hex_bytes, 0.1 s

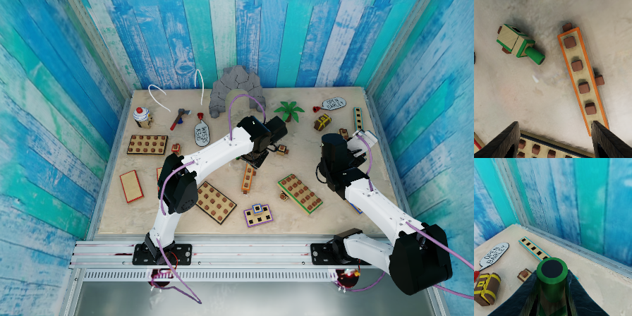R 385 721 463, 73 22 65, 63 15 -76, 17. L 16 801 459, -15 94 32, 82 29 -49, 54. Camera 943, -2 87 49, 100 2 0

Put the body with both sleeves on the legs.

800800800800800800FFF82B7C784F7FF7EC71163D
